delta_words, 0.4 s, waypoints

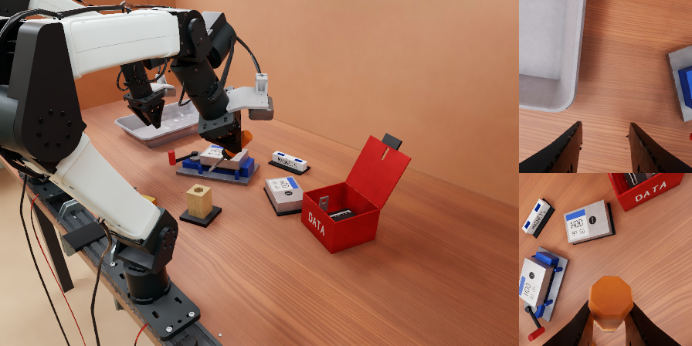R -44 307 654, 36 88 32, 5 32 -95, 24. L -301 411 1008, 15 98 14, 79 -4 -62, 35. Camera 521, 0 50 87, 100 0 0

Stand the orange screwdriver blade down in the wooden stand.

R left 55 down 6 away 32 tipnear 4 ccw 10 tipright 28 close 24 L right 0 close 1
